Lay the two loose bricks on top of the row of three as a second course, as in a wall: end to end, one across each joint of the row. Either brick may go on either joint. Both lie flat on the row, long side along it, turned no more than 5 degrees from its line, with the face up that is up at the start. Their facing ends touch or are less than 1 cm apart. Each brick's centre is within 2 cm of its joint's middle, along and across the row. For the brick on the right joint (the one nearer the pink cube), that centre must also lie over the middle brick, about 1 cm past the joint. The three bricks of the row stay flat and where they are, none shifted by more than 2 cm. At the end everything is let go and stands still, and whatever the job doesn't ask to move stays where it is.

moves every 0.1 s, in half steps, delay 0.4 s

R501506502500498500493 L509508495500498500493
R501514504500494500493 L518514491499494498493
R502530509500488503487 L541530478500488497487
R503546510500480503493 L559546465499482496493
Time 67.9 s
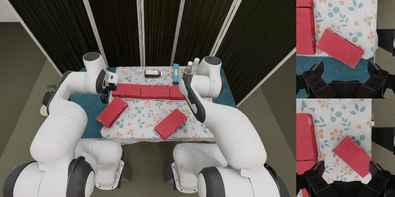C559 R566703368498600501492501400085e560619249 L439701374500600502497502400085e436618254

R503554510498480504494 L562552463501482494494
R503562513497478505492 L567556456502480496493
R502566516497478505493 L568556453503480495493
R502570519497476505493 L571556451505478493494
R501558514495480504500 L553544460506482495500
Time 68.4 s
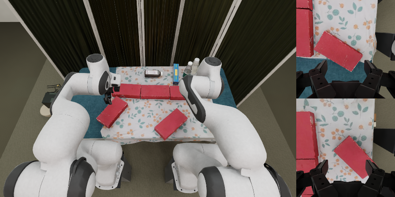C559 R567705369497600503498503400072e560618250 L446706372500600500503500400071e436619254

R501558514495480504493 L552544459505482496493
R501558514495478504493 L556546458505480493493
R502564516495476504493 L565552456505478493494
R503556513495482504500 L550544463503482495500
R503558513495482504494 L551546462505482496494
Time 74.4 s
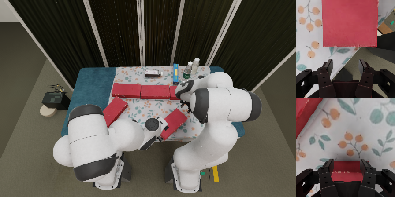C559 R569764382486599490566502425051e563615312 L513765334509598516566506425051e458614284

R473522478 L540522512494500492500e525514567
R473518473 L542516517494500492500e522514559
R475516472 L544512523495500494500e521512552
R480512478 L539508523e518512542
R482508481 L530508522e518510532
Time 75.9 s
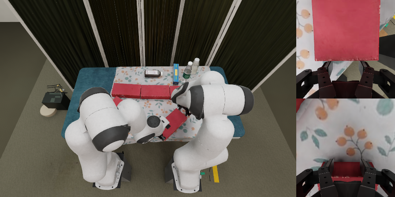C559 R566769380487599490567501426051e561616314 L518769337513599511567500426051e460615301

R496414498 L505390516498502494500
R499432496494502499500 L506406511497502493500
R501462489492502496500 L506438508499502493500
R503484485491502495500 L506464508501504494500
R502498480492502493500 L503482507
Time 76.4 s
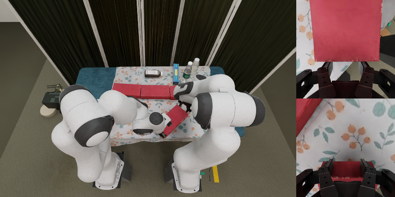C559 R565754382486599491567503426051e563612304 L518757339510599512567502426051e445612303

R501504479492504493500 L502492506
R501504479492504493500 L501494507
R501504479492502493500 L501494507
R501504482493502495500 L502494506
R496502485495502497500 L501492504
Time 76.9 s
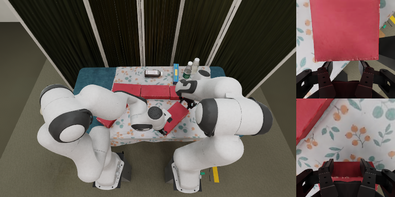C559 R565749383484598492567504426051e565611298 L518750339512599510568499426051e431612305

R496502488 L502492503
R494502489 L504492502
R495502491 L505492503
R494500492 L505492503
R495500494 L505492503
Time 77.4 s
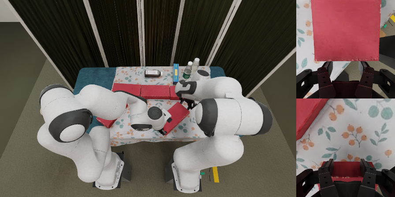C559 R566749382487599489566500425051e565611298 L518750339512599511566500425051e431612305

R495500494 L505494503
R495500494 L504494505
R495500494 L504494505
R495500494 L504494505
R495500494 L504494505
R495500494 L504494505
R495500494 L504494505
R494500499498502501500 L504494515502502499500
R495500504498504501500 L503496526502504499500
R501502520500512503500 L498494555502512499500
R506502536500518503500 L495494581502518499500
R509502549500522503500 L497492602500522497500
R509508559498524504500 L501492610500522497500
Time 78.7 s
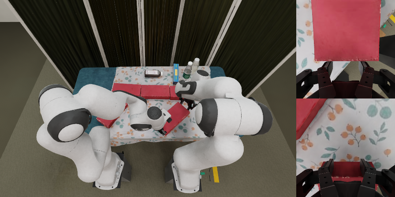C559 R566749382488599489566500424051e564611299 L518750340512599511566500425051e430612306

R508516558498522504500 L502494606500520497500
R508522558495522504500 L505496606502518499500
R507524561495522504500 L508498606503518500500
R507522561497522505500 L508500606507518502500
R506520562497524505500 L507498612508520504500e566502519
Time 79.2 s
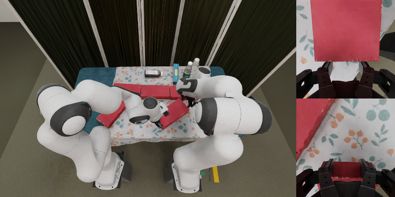C559 R568747388487599492555501416051e564612301 L514749354515599507553498415051e429613309

R506518562497524505500 L509496613509520505500e566504519
R506516562498524504500 L511494609508520504500
R504516563498524504500 L512488611508520504500
R504516563498524504500 L513484610507520502500
R504516563499522506500 L517480604506520501500
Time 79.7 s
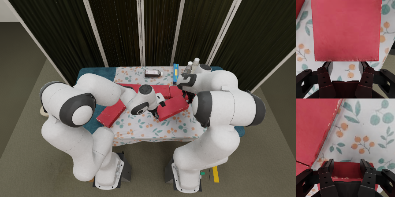C559 R570748397486599493542500409051e564613308 L511750371518598504540496408051e431614316

R504516566499524506500 L523480602503520498500
R505516567499524506500 L527482601499522496500
R507516569501524504500 L531488596497522493500
R506514572501524504500 L535492598495524491500
R507514573501524504500 L535494598495524491500
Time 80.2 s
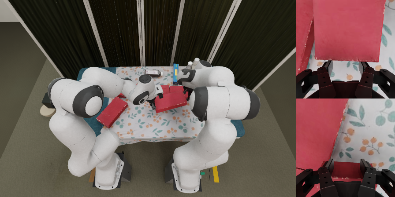C559 R571748405485599495527500404051e563615314 L507750391513599506527502404051e434618324

R507514573502524503500 L536494597495524491500e483556581
R507514576502524503500 L539492597495524491500e490556577
R508514578502524503500 L539492600497524493500
R507514573502522503500 L539490587498520494500
R506518572504520502500 L539492581499520496500
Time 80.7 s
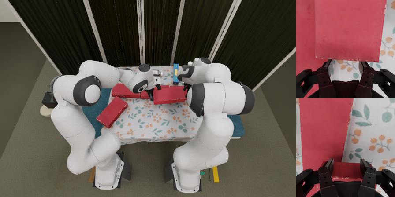C559 R571748412484599497513499401051e562618320 L506750409514599503512501401051e429625336

R507522569504520502500 L539496574499518496500
R506520559504514502500 L538494554499514496500
R507526553506510501500 L537498540499510496500
R506528549506508501500 L534502529501508494500
R508530545506506501500 L532502521501504494500
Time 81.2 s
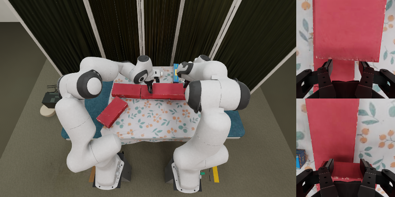C559 R571749419483599498499498400051e561620325 L506751424515599500499500400051e427633346

R511532542506504501500 L531500513
R512534541508504501500 L529500510
R515536542508502501500 L529500507
R515532542508502501500 L529496510
R517530540510500500500 L529496510505502496500
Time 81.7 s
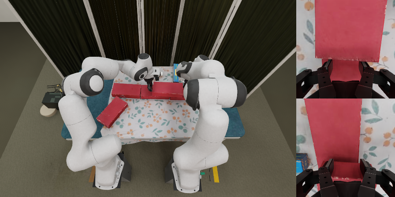C559 R571752421483598497495496400051e561622328 L506756429516599498495498400051e427639352

R518528542510500500500 L530496512505502496500
R520528541510500500500 L530498512505500496500
R520524541510500500500 L530494512505500493500
R520524541510500500500 L530494512505500493500
R520524541511498501500 L530492512505500493500
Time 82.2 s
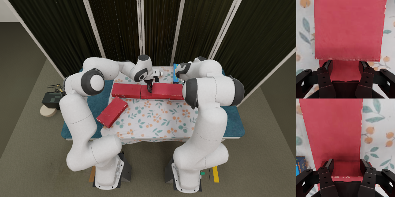C559 R570756421483598497494496400051e560624330 L506759429515599497494498400051e427641353

R520520541510498502500 L530490509503500495500
R521518539508498501500 L530486509503500495500
R521516539510498500500 L532484511503500495500
R520516538510498500500 L530482512505500496500
R520514538510498500500 L528482513505500496500
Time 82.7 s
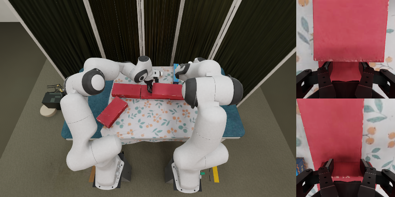C559 R570758421483598497493496400051e560625332 L506761429515599497494498400051e427642354

R519514533507498499500 L526484510505498496500
R513512523 L521488507
R506508513 L513492500
R498502507 L506496498
R496498501 L502498496
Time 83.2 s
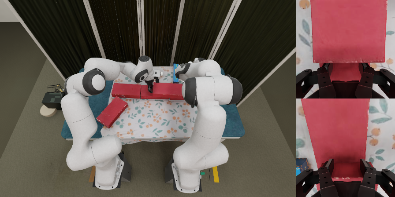C559 R572759424483598500493499400051e561626333 L508760430516599498493499400051e428642354

R494494499 L502498496
R495494497 L501498494
R495494497 L499498496
R495494497 L499498496
R495494497 L499498496
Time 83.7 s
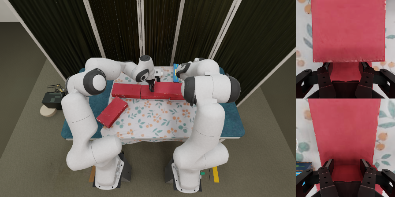C559 R573761426483599501494500400051e561627336 L510759431517599499494500400051e428642354

R495494497 L499498496
R495494497 L499498496
R495494497 L499498496
R495494497 L499498496
R513494494 L482498497
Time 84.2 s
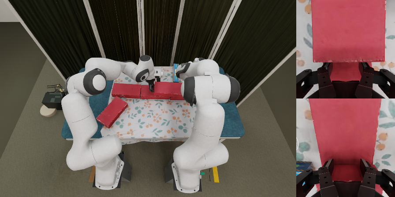C559 R573761427483599501494500400051e561627336 L510759431517599499494500400051e428642354

R532494492 L463498499
R552496492 L446498500
R571496489 L429496501
R572496488 L429494501
R567494490 L435492498
R548470493 L453466496
R532444495 L469442494500506503500
R522414495 L478414495500506503500
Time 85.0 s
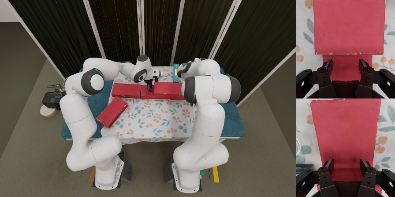C559 R578760426483599502493500400051e561627335 L504760431518598499496500400051e425641353

R522392493 L477396493499506506500
R517396489498496497500 L466402486498504507500
R512408483496496495500 L455414482498502507500e509436434
R484442477495490494493 L434444463496496508493e505436429
R460472473494484492493 L415472445493490508493
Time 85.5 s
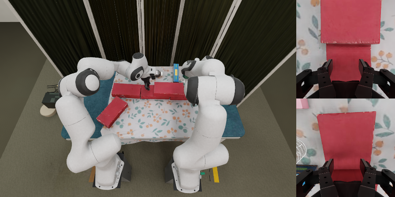C559 R581751427480598503494501400051e563625331 L502751432521598499497500400051e422637349

R441496471493480491486 L403490429491486507491
R431510468494480489492 L399500425491482507500
R433510467494480489493 L400500426492482506500
R438506468497480490493 L403500429494482505500
R443502471497480490494 L407498431494482505500
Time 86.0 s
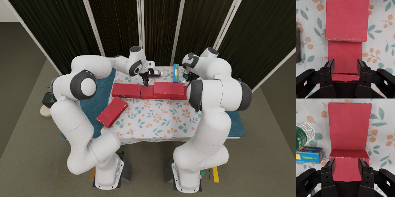C559 R572738427478598502502503400044e562620324 L496739427520598498503498400044e422628339

R445500473500480490494 L407498431495482507500
R443500474500478490500 L407500431495482507500e565446402
R442500475500478490500 L405500433496482508500e597446397
R440502476501478489500 L403504437495482509500
R471502483501484489500 L420506454500488513500
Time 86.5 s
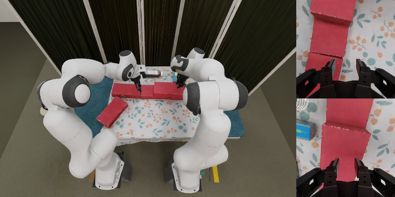C559 R553739423478598497517501401031e558619322 L482739414522597494518490402041e422620326

R502504486501492489500 L438512470501496517500e664482436
R498504488501492489500 L440512463498494514500e672496439
R482502487500488490500 L438506455495490507500e671502435
R456502484500482490500 L424504443493484501500e673508428
R469502487501484489500 L428502448493484498500e664508433
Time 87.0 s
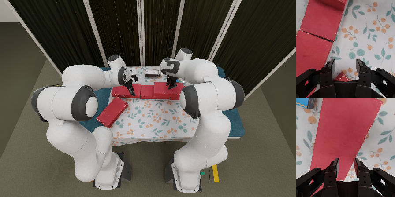C559 R536739420479598494530501405031e555618321 L471738405523597494530487405041e431613312

R464502488501484489500 L416498437492478496500e676512423
R463500492502482490500 L408494427492476493500e690516414
R453500492502480490500 L404488415492472493500e700518407
R473500498502486490500 L419482424494478492500e701520411
R467502501502484490500 L421476420494478492500e712524407
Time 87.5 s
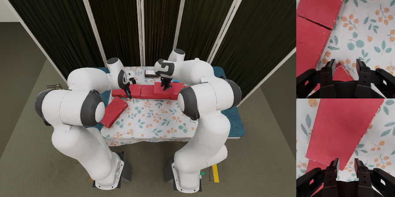C559 R525739417480598492539501408031e553618320 L465741400520598493535486407041e436612307

R464504503502482490500 L429472421495478491500e727528413
R451504503502480490500 L438474422495478491500e742534424
R468506508501484489500 L461478442497486493500e751536445
R463514509501484489500 L457484440495486494500e763538461
R460522511500482490500 L450490438495486497500e776540474
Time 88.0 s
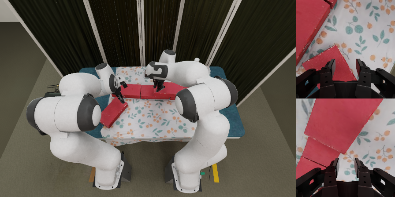C559 R512739414480598491549502413031e550618319 L450742390523597492549482415041e433611300

R448530511500480490500 L438496432492484496500e785542485
R466530515500484490500 L452494443495488497500e792542494
R461536516500482490500 L451496442496488495500e800540506
R460540517501482489500 L450500440496486495500e805538520
R448544518501480489500 L443506435495484494500e808536533
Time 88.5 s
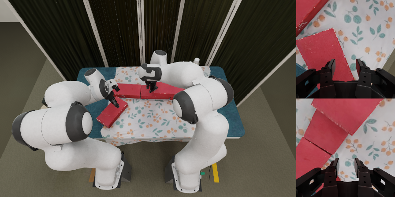C559 R498738411481598490558503419031e547619320 L441742381526596493559478422041e428611291

R462538520501482489500 L455504447498488494500e815534545
R456544522501482492500 L456508445498488494500e818530561
R453548522501482492500 L453514445498486494500e817526579
R448554521502480490500 L447520443498484494500e814520595
R458550524502482490500 L454516452501486494500e818518607
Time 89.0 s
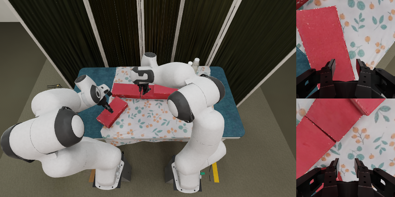C559 R485742408483598487567502426031e542622323 L431745371530595492567473430041e423611285

R455552523504480492500 L455518454501486494500e812512622
R456550525504482492500 L459516456501486494500e810508634
R458548528505482493500 L461516457501486494500e804502646
R464544529505484493500 L464514462503488495500e801498656
R473540530505486493500 L471510470503490495500e800496664
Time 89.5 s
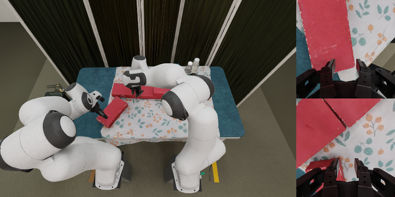C559 R472747406485598485575501434031e537627328 L422751362533594492573469439041e419613280

R491532533505490493500 L483502483505494496500e807494669
R496530534505490493500 L489500486503496498500e806490678
R502526534505492493500 L488500489e805488683
R501526533505492493500 L487500487503498498500e802486689
R501526530505492493500 L487502487e799486691
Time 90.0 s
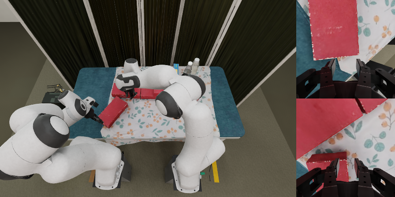C559 R461752404487598484580501440031e532631331 L415755355536593494577466446041e415614277

R501526530505490493500 L487502487503498498500e797484695
R501526530505492493500 L487502487e794484698
R501526530503492495500 L486502486504498499500e791482700
R508524532503494495500 L490500490e792482702
R513522533505494493500 L495498494e795480702
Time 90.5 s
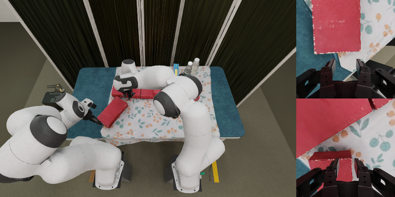C559 R458754404487598484582501442031e530633333 L413756353537593494579465449041e414614276

R518520532504494492500 L499494498e796480704
R521518532504496492500 L500494500e797480705
R519518531505496493500 L500494500e797480705
R519516531502496493500 L500494500e797480705
R520516528503498495500 L501494502e799480707
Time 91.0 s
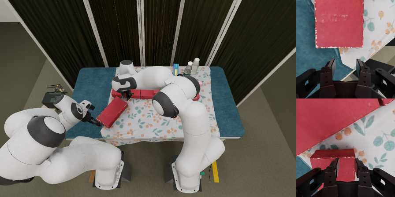C559 R455755404487598484583501444031e529635334 L411757351537593495580465450041e413615275

R515512522 L504494502e800478711
R510506512 L503496500e802476717
Le805474725
R498496497 Le807472731
R495494494 Le808470735
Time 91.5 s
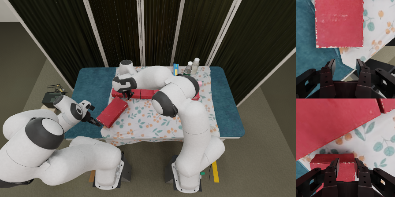C559 R458757408490598485584500445031e528636335 L411756352537593496579466449041e413615274

R497494493 L498502497e810470736
R501496494 L498502497e810470736
R503496498 L498502497e810470736
R505496496 L498502497e810470736
R506496498 L498502497e810470736
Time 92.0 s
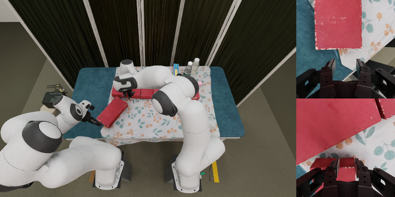C559 R458758408490598486584500446031e528637336 L411756352538593497579466449041e412616272

R506496498 L498502497e810470736
R503496498 L498502497e810470736
R503496498 L498502497e810470736
R503496498 L498502497e810470736
R503496498 L498502497e810470736
R503498498 L496502498e808470735
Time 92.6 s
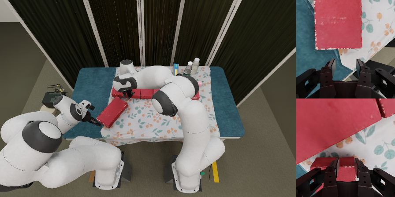C559 R458757408490598486584500445031e528637336 L411756352538593497579466449041e412616272

R503500498 L496502498e808470735
R503502498 L496502498e808470735
R502502496 L496500498e808470735
Le808470735
Le807470733
Le809470732
Le809470732
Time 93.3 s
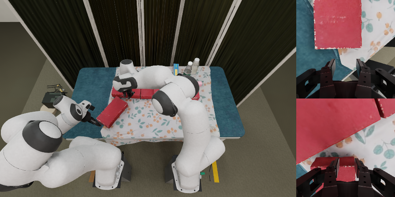C559 R458757408490598485584500445031e529637336 L411756351538593496579466449041e412616272

Le809470732
Le809470732
Le809470732
R500522500 L500520500
R502542499500498500500 L502540499
R502564499 L503562498e471496579
R498580501 L507578502e469496612
R481576508 L513570510
R464564513 L515556516
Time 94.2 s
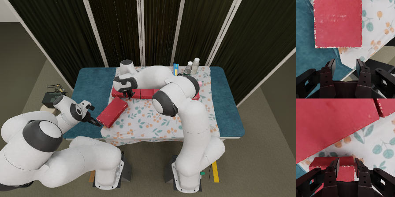C559 R458758407491598485584500445031e528637336 L411757351537593496579466450041e411616275

R444544514 L516534526
R431526517 L515518534
R435516511 L514508537
R445514505 L515506534
R463516502 L513506526
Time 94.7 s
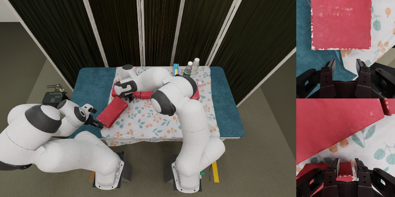C559 R458768406491598485584499446031e527640338 L413768352538592495579465450041e407616287

R469516497 L516504523
R469518494 L517502525
R468518492 L520502525506498498500
R468518492 L519500523506498498500
R468516492 L519498523506498498500
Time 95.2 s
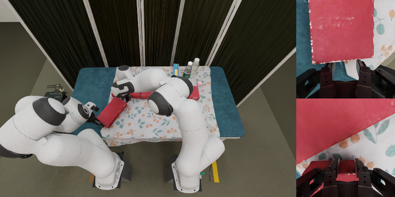C559 R452767406491599487584501446031e524642339 L413769355537593494579465449041e408615294

R469500487 L518482516506498498500
R469484481 L517466509506498498500
R472456481 L518438506506498498500
R478428482 L520420502506498495500
R485408491 L523406507509498493500
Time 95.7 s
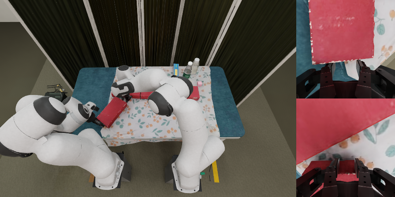C559 R452767406491599487584501446031e524642338 L413768355536593494579466449041e409615292

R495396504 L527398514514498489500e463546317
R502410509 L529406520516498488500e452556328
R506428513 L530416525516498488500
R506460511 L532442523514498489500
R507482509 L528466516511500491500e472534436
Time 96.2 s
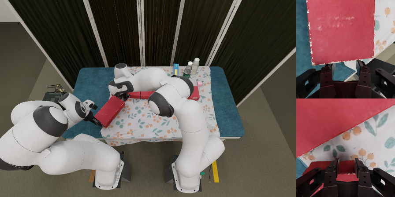C559 R449757405491599486584500446031e525639336 L411758353533594490580467451041e412615280

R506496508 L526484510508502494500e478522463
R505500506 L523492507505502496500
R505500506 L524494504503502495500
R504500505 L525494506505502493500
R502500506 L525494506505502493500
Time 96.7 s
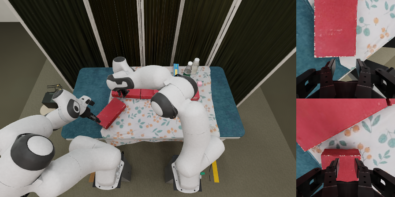C559 R449748406491599487584500446031e527635333 L412748355536593495580467451041e408620263

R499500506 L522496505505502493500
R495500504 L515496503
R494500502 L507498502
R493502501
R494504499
